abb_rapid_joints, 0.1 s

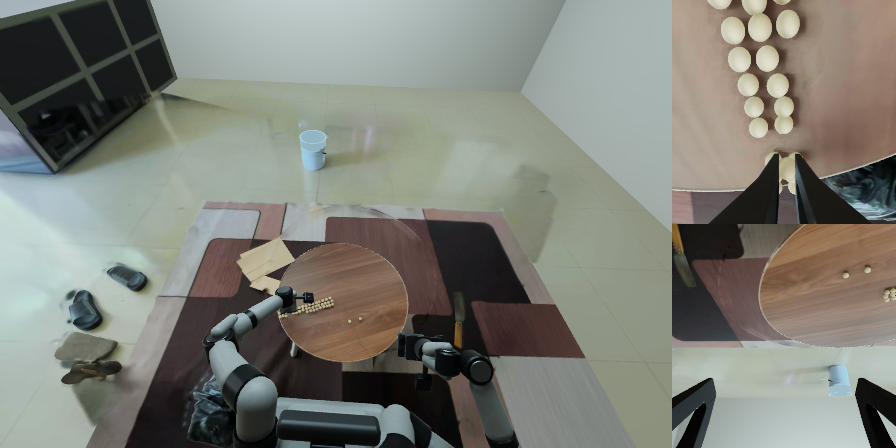R joints 49 77 111 -141 19 -68 -90, 278 -256 335, 57 -2 -82, 1 100 -2, 89. L joints -49 36 -63 -82 -7 44 -60, 492 203 40, 1 -1 -100, -98 -21 0, 9. Camera -82 5 1218, 69 1 -72, 6 -100 4
T_ROB_R: MoveAbsJ [49.3,76.6,111.4,-141.3,18.8,-67.9,-89.6], vmax, fine, tool0;
T_ROB_R: g_MoveTo 89.2;
T_ROB_L: MoveAbsJ [-49.4,36.1,-62.5,-81.8,-7.4,44.2,-60.0], vmax, fine, tool0;
T_ROB_L: g_MoveTo 9.5;

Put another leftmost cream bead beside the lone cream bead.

T_ROB_R: g_MoveTo 89.0;
T_ROB_L: MoveAbsJ [-50.2,35.9,-63.0,-82.7,-7.4,44.8,-60.9], vmax, fine, tool0;
T_ROB_L: g_MoveTo 3.7;
